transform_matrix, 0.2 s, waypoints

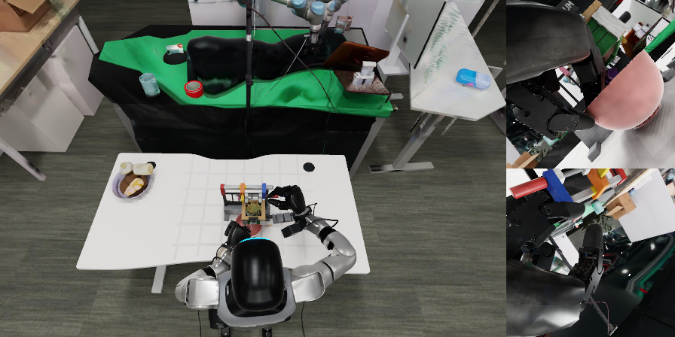R 324 -77 261, 35 88 -32, 38 18 91, 16, tips -8 75 126, 1 101 124, -44 50 62. L 293 57 54, 69 22 -69, -43 89 -15, 1, tips -13 -84 122, -10 -95 122, -52 -47 58. Camera -146 11 1138, 57 -3 -82, -7 -100 -1
right matrix: -0.855 0.379 0.353 0.324 0.442 0.176 0.880 -0.077 0.271 0.908 -0.318 0.261; gripper: 0.016; thumb: -0.008 0.075 0.126; index: 0.001 0.101 0.124; middle: -0.044 0.050 0.062
left matrix: -0.580 -0.430 0.692 0.293 -0.396 0.891 0.221 0.057 -0.712 -0.146 -0.687 0.054; gripper: 0.001; thumb: -0.013 -0.084 0.122; index: -0.010 -0.095 0.122; middle: -0.052 -0.047 0.058

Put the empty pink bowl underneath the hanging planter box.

right matrix: -0.851 0.386 0.356 0.325 0.444 0.169 0.880 -0.077 0.279 0.907 -0.315 0.262; gripper: 0.023; thumb: -0.008 0.076 0.126; index: 0.002 0.099 0.124
left matrix: -0.584 -0.436 0.685 0.289 -0.404 0.888 0.221 0.045 -0.705 -0.148 -0.694 0.050; gripper: 0.000
